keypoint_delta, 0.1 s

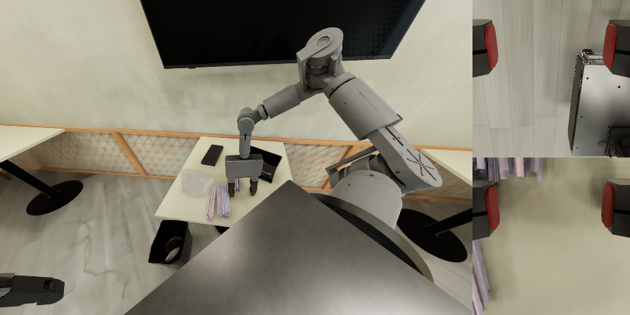R 34 691 453, 0 100 0, 100 0 7, 106. L -566 544 -18, 3 100 1, 79 -3 62, 106. Base. Head -38 42. Camera 717, 0 67 75, 100 0 0

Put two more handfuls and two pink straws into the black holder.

R502492498495500500505499500 B500500500 E501499
